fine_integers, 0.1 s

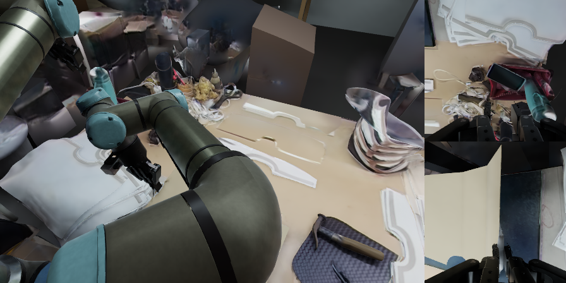R 314 227 166, -2 -42 -91, 4 91 -42, 9. L 440 527 431, 39 0 -92, 0 100 0, 29. Camera -27 -107 816, 64 28 -72, 40 -92 0
31438,22684,16604,-699,-30589,6722,887,43999,52728,43061,32,27426,-5,2940

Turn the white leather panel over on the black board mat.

31601,26784,12669,-698,-30391,7504,10,44005,52748,43068,28,27430,-13,2988
